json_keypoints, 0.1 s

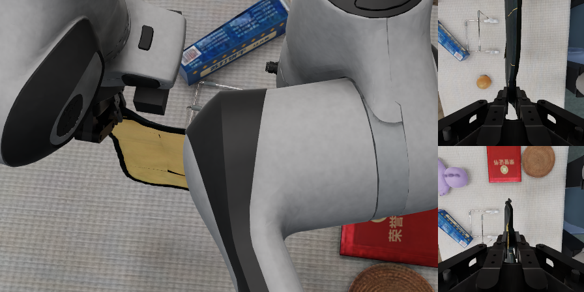R 412 -87 430, 0 0 -100, -100 2 0, 9. L 417 125 428, 0 0 -100, -100 2 0, 9. Camera 183 -29 1103, 29 4 -96, 15 -99 0
{"right": {"points": [412.0, -87.0, 550.1, 427.1, -87.6, 430.1, 397.8, -87.1, 430.0]}, "left": {"points": [416.8, 125.4, 548.2, 402.8, 125.4, 428.2, 432.0, 124.9, 428.3]}}

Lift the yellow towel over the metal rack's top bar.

{"right": {"points": [411.9, -86.7, 550.1, 422.5, -87.2, 430.2, 402.3, -86.9, 430.1]}, "left": {"points": [416.8, 125.4, 548.2, 407.3, 125.4, 428.1, 427.5, 125.0, 428.2]}}
